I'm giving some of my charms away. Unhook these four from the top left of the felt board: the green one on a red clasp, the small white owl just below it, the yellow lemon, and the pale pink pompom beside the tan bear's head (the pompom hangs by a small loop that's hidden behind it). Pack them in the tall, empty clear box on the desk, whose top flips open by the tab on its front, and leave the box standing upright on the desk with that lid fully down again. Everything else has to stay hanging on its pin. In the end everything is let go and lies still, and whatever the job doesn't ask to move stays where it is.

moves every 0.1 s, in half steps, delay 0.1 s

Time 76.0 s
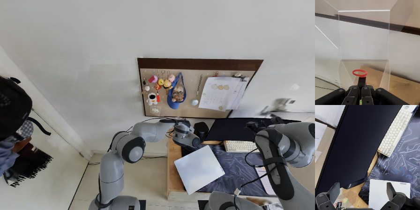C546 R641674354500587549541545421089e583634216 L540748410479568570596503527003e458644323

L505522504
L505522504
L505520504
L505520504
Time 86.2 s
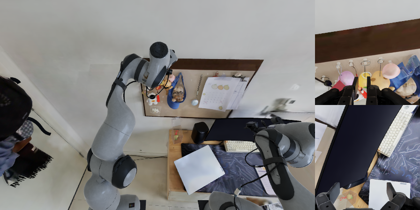C546 R641674354500587549541545421089e583634216 L504608431505572570598510482020e451624296

L507524535
L508520533
L509514527
L507508524506498499500
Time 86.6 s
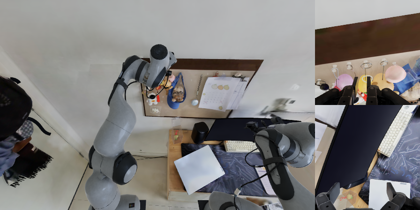C546 R641674354500587549541545421089e583634216 L505613435505572569598510482020e451625298

L506508522506498499500
L508508521505498497500
L507510519505498497500
L505510520505498497500
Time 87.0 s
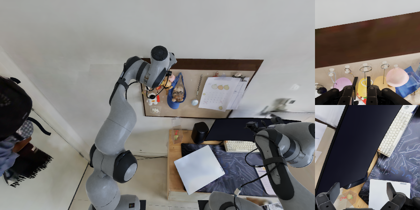C546 R641674354500587549541545421089e583634216 L505614437505572569598511481020e451626300

L504510519505496497500
L504508514505496497500
L505504509503496498500
L503500505
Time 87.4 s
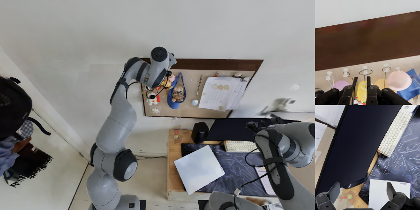C546 R641674354500587549541545421089e583634216 L505615439505572570598511481020e450626301

L505500504503496498500
L502498503504496495500
L502498503504496495500
L502498503502496496500
L502500503502496496500
L502500503502496496500
L502500503502496496500
L502498503502496496500
L502498503502496496500
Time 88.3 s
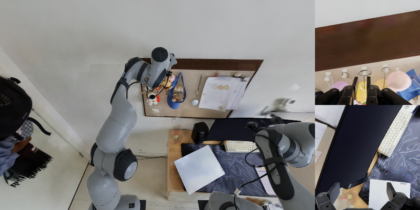C546 R641674354500587549541545421089e583634216 L506616439505571570598511481020e451626301

hold
hold
hold
hold
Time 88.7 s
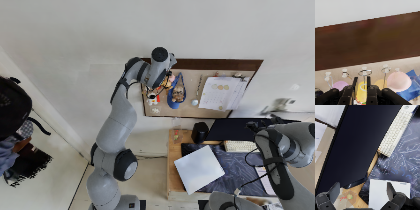C546 R641674354500587549541545421089e583634216 L506615440505571570598510482020e451626301

hold
hold
hold
hold
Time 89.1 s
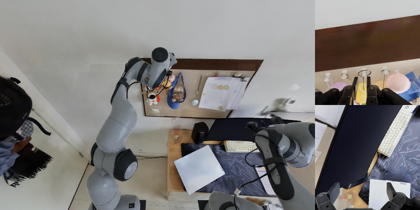C546 R641674354500587549541545421089e583634216 L506615440506571571598510483020e451626301

hold
L497502499
L496502498
L496500498
L496500498
L496498498
L495498499
L496498498501500502480
L496498498501500502480
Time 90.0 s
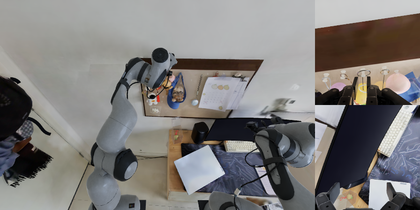C546 R641674354500587549541545421089e583634216 L506615440506571571598510482018e451626301

L495500496500500500481
L494498497
L494498497
L494498497
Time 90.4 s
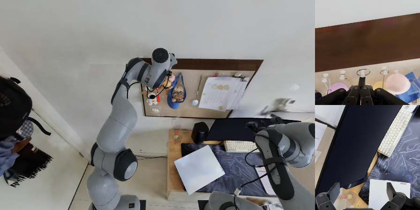C546 R641674354500587549541545421089e583634216 L506615440506570571598510482000e451626301

L494498497
L494498497
L494498497
L494498497
L495498496
L495490496
L495480496
L495482496
L495482496
L498488492
L498492489
L497494483
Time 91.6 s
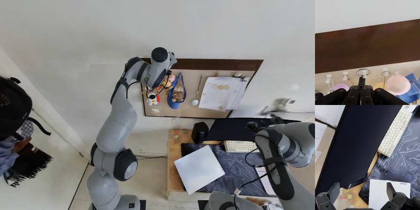C546 R641674354500587549541545421089e583634216 L506614440506570571598510483000e450626301

L497494476
L497494467
L500496461
L501500462
L502500464
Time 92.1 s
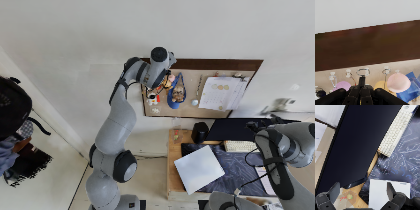C546 R641674354500587549541545421089e583634216 L505613438505570572598510484000e450625299

L503502466
L501502467
L503502466
L501502467
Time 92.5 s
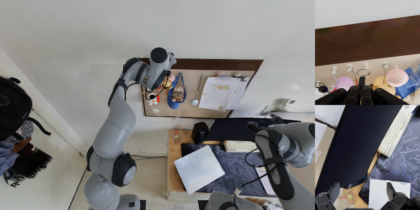C546 R641674354500587549541545421089e583634216 L504613435505570571598509484000e450624295

L504502472
L505502476
L506502483
L507502484
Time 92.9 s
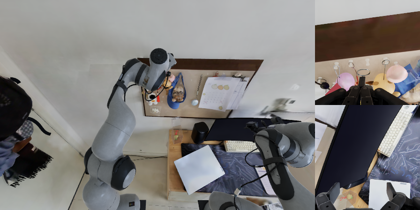C546 R641674354500587549541545421089e583634216 L504613434504570571598510484000e450623293

L508502486
L508500486
L508500486
L508500486
L508500486
L508500486
L507500484
L506498487
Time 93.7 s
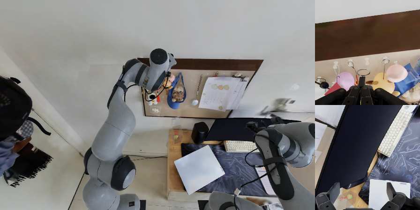C546 R641674354500587549541545421089e583634216 L504613433505570571598509484000e450623293

L503498489
L502500492
L503500494
L501500495
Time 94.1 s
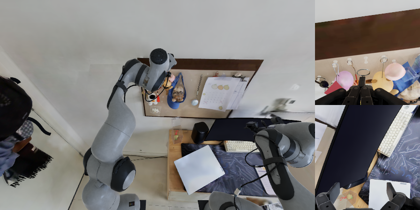C546 R641674354500587549541545421089e583634216 L504613432505570571598510483000e450622292

L502500496
L502500496
L504500495
L504500495
L504500495
L502500496
L502500496
L502500496
L501500497
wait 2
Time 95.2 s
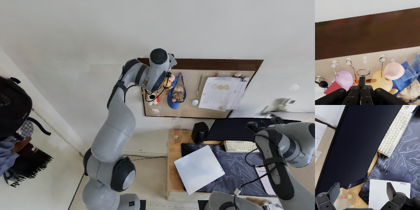C546 R641674354500587549541545421089e583634216 L505613432506570571598510482000e450622291

hold
L497500460
L494498422
L496512395
L495528382503492505499
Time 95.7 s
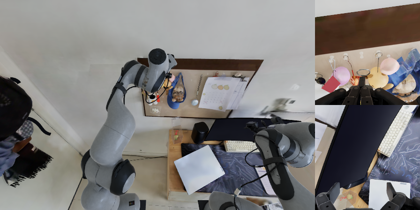C546 R641674354500587549541545421089e583634216 L507613425509572569598507480000e450621284

L507570398505484504499
L518604420506478503499
L531628447506476499499
L539638463505476497499
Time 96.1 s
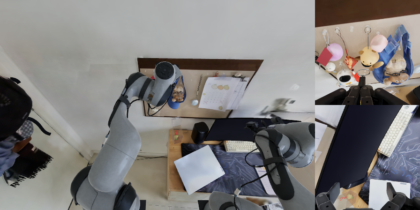C546 R641674354500587549541545421089e583634216 L511624411503571570599509486000e453619268

L546636472505478497499
L548626479508478498499
L551618479508478498499
L553612480510478497499
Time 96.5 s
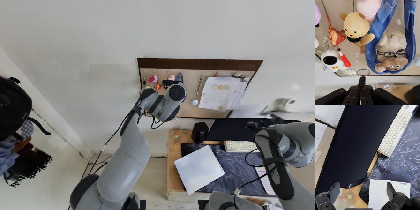C546 R641674354500587549541545421089e583634216 L519648407498572569600506496000e456619261

L554610482510480497500
L558608484510480497500
L559610490510482497499
L565612496509484495499
